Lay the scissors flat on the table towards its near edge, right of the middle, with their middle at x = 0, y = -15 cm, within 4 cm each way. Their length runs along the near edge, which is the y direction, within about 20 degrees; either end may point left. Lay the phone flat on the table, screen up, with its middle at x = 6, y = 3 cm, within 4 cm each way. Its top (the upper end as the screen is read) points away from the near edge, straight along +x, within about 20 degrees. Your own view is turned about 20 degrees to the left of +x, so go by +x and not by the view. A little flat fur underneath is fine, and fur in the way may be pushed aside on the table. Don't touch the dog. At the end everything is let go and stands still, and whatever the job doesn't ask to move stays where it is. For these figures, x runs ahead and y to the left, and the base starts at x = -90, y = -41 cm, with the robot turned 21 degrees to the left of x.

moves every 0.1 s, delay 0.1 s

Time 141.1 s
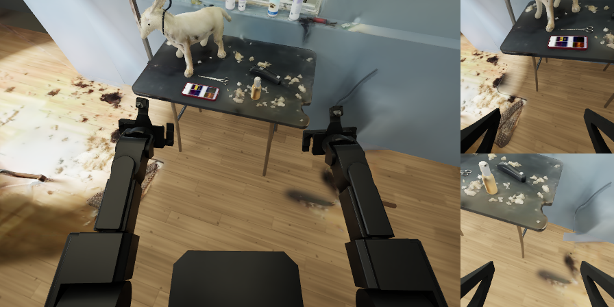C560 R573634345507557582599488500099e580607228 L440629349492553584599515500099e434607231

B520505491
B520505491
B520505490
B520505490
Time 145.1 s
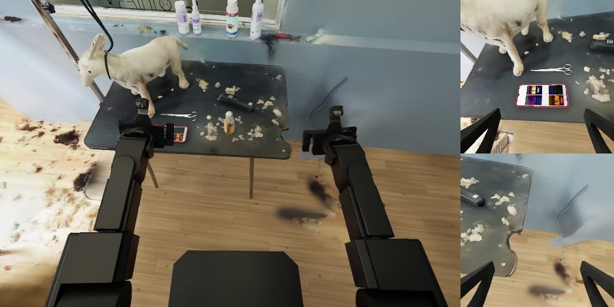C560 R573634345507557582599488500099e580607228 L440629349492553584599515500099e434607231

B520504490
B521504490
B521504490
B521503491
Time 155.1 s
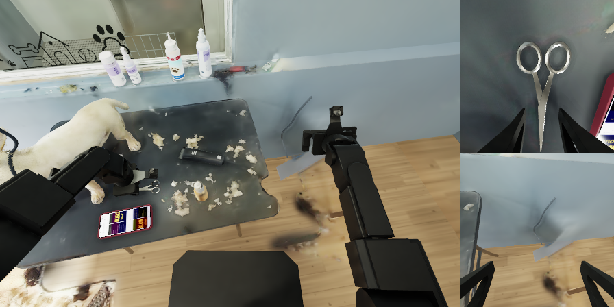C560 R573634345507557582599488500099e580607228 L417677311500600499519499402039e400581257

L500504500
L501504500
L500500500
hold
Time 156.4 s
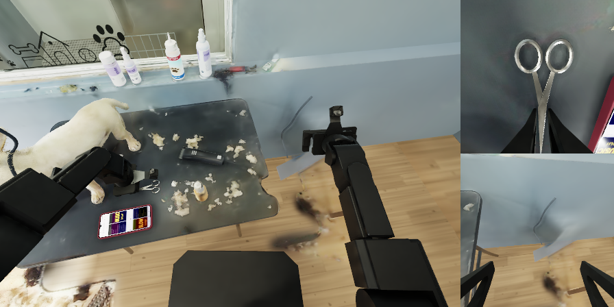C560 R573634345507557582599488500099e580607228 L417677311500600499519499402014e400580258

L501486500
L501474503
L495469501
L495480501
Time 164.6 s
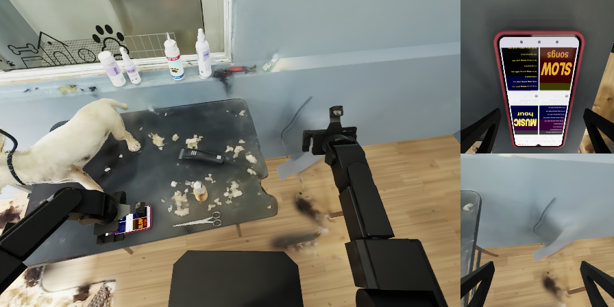C560 R573634345507557582599488500099e580607228 L414673282501600499521499402098e389579229

L501507503
L502508502
L502508502
L501507502
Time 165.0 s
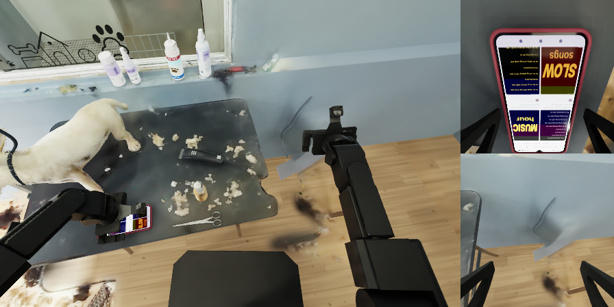C560 R573634345507557582599488500099e580607228 L413676282501600499520499402098e389580230

L501504502
L501502503
L501501503
L501501503
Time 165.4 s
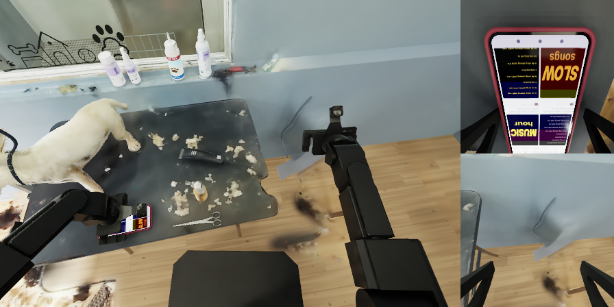C560 R573634345507557582599488500099e580607228 L413677282501600499521499402098e390580231

L502501503
L501501503
L501500502
hold
hold
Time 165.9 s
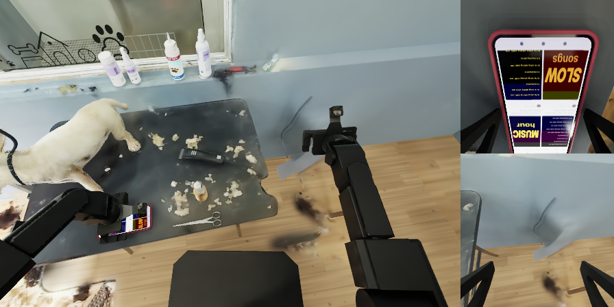C560 R573634345507557582599488500099e580607228 L414677283501600499521499402098e390580231

hold
L500500500500500500460
L500500500500500500460
L500500500500500500460
L500500500500500500460
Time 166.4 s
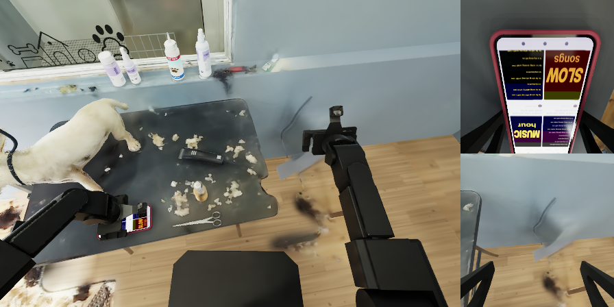C560 R573634345507557582599488500099e580607228 L414677283501600499521499402082e390580231

L500500500500500500460
L500500500500500500460
L500495500
L500489500
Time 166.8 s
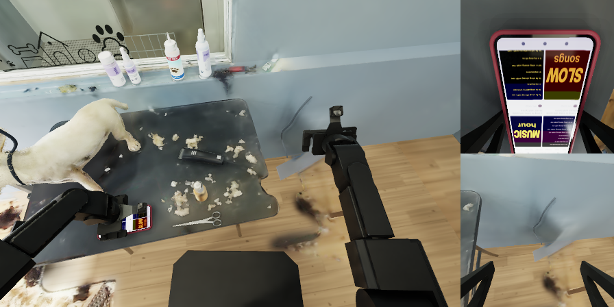C560 R573634345507557582599488500099e580607228 L413677283500600499520499402082e390580231

L500483500
L501477504
L496483503
L495491502
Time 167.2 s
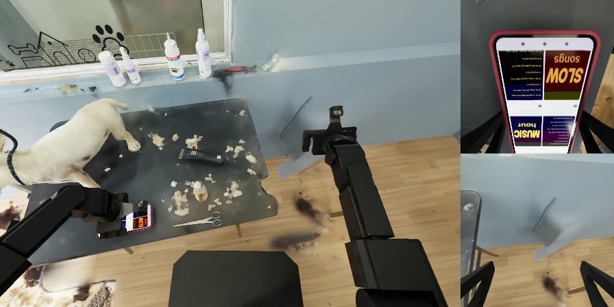C560 R573634345507557582599488500099e580607228 L415672283501600498520498402082e389580230

L497496502
L497496501
L497497501
L498498500
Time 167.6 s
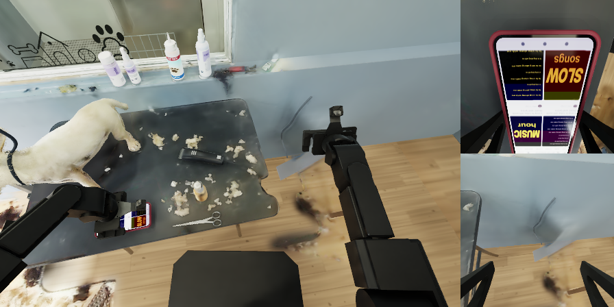C560 R573634345507557582599488500099e580607228 L415671283501600499520499402082e389579229

hold
hold
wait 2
L507500508
L515500516
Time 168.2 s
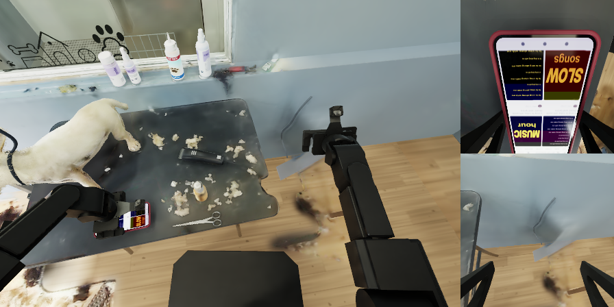C560 R573634345507557582599488500099e580607228 L414670283500600499520499402082e389579230

L523502521500502499490
L529503526501505498490
L520504517501516499490
L511506507500526501490
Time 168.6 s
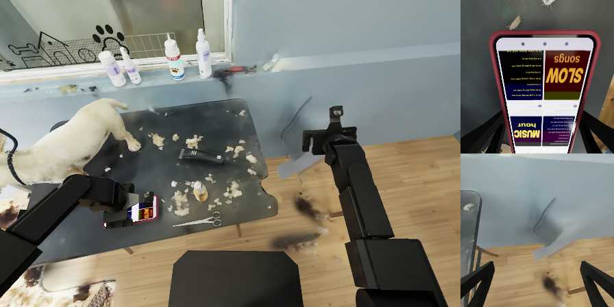C560 R573634345507557582599488500099e580607228 L421670290501600500514500401082e391581235

L506505502498530501490
L500501505499530502490
L501499507501530502490
L505500505501530501490
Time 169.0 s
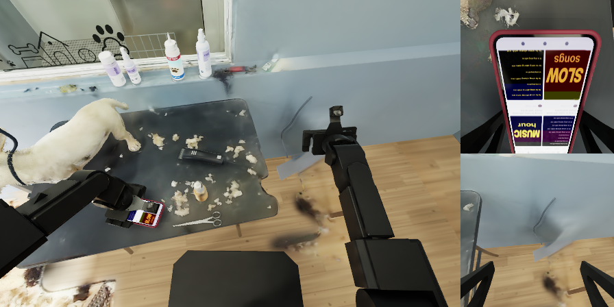C560 R573634345507557582599488500099e580607228 L423672292501600499474499403082e391577246

L506501502499531501490
L504501503500531501490
L503500505501530501490
L502501502500530502490
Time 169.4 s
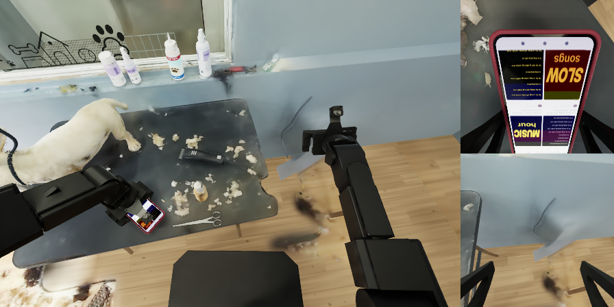C560 R573634345507557582599488500099e580607228 L425672293502600499437500423082e390570257

L502502502500530502490
L503502503500530501490
L501503503500530501490
L500503503500529502490
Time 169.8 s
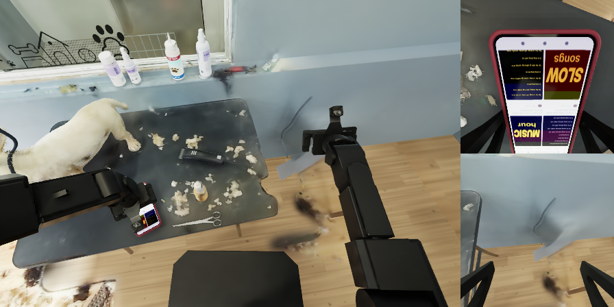C560 R573634345507557582599488500099e580607228 L427673294502600500410501456082e391566264

L499505502499523502490
L499506503500518502490
L498508505501510502490
L498509505500504502490
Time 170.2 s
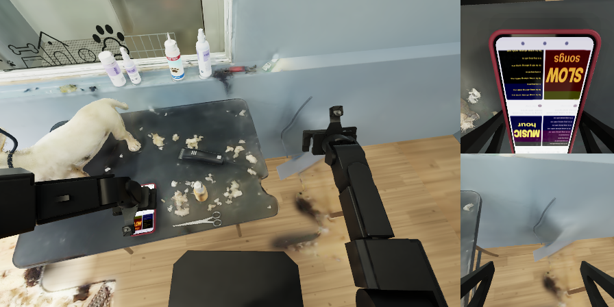C560 R573634345507557582599488500099e580607228 L427674294501600499401501484082e393564269

L501507505
L501504504
L500502503
L500502503
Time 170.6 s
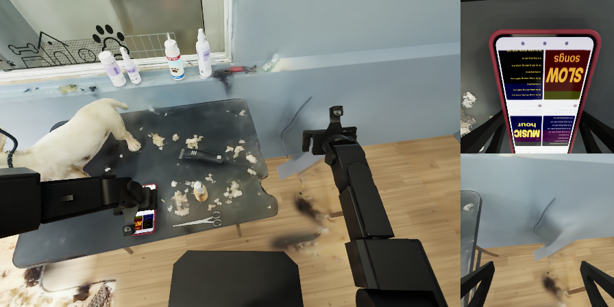C560 R573634345507557582599488500099e580607228 L427676294501600499401501486082e394564270

L501501503
L501501504
L501501503
L501500503
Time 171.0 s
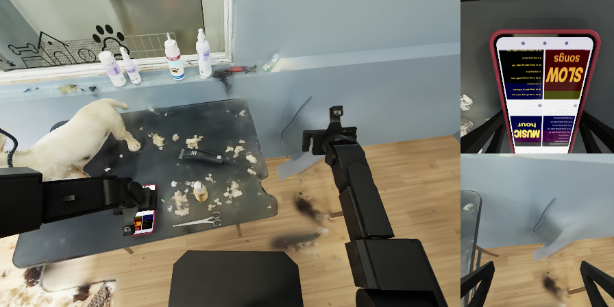C560 R573634345507557582599488500099e580607228 L427677295500600499401500487082e394564270

hold
hold
hold
L499500499500499500519
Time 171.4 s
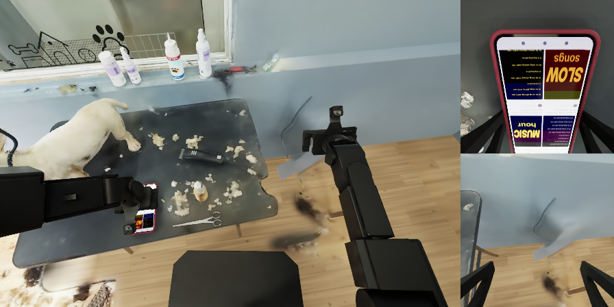C560 R573634345507557582599488500099e580607228 L427677295500600499401500487082e395565271

L499500499500499500519
L500499499500500500517
L500499498
L501489499
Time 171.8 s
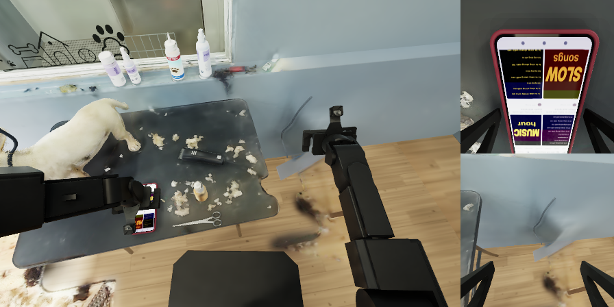C560 R573634345507557582599488500099e580607228 L427677295500600499401500487098e394564271

L501480498
L502466495
L502458490
L508458482
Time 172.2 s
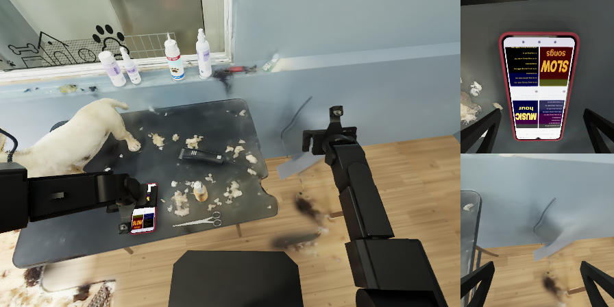C560 R573634345507557582599488500099e580607228 L426668294498600500401498486098e391560270

L511462476500501497500
L512473474499500497500
L510481478
L507491488
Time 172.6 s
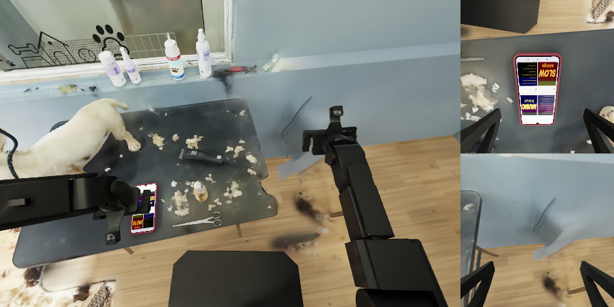C560 R573634345507557582599488500099e580607228 L428655286498600500401498487098e384552266

L504496494
L500498498
L499499498
L500499499
hold
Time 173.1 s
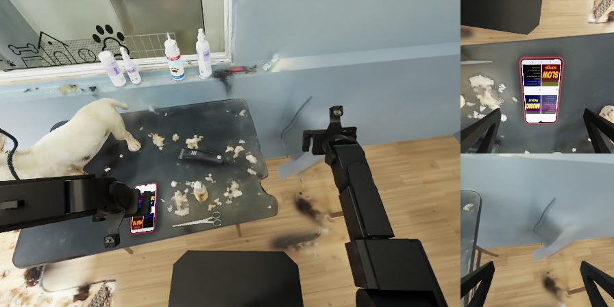C560 R573634345507557582599488500099e580607228 L429654285499600500401499487098e383551265

hold
L500500498
L500500498
hold
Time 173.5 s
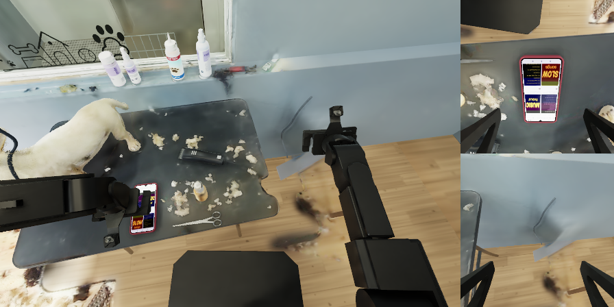C560 R573634345507557582599488500099e580607228 L429653285500600500401500487098e383551265

hold
hold
hold
hold
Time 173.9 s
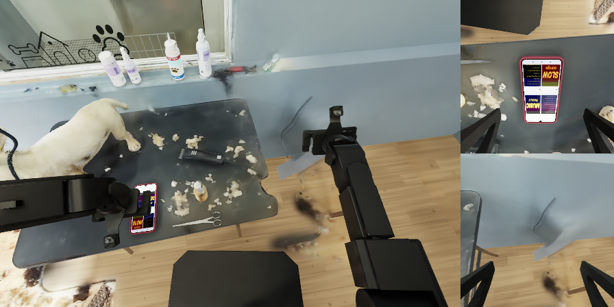C560 R573634345507557582599488500099e580607228 L429653285500600500401500487098e383551264

hold
hold
hold
hold
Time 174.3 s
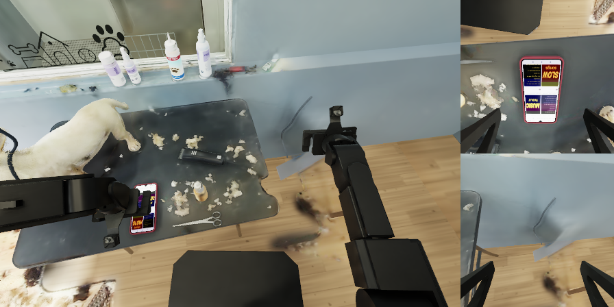C560 R573634345507557582599488500099e580607228 L429653285500600500401500487098e383551264

hold
hold
hold
hold
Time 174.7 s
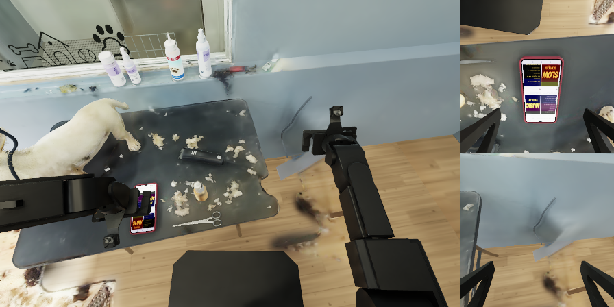C560 R573634345507557582599488500099e580607228 L429653285500600500401500487098e383551264

done
